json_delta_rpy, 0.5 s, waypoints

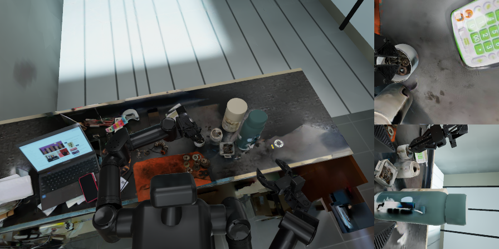R 270 -434 226, 89 39 -24, 41 -91 0, 103. L 482 -129 65, 8 -29 -95, 34 -89 30, 11. Camera -93 -48 1276, 48 -2 -87, -3 -100 0

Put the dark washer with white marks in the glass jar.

{"left": {"position": {"x": -1.2, "y": -1.1, "z": -2.3}, "rotation": {"roll": 0.0, "pitch": 0.5, "yaw": -0.5}, "grip": 0.26}}
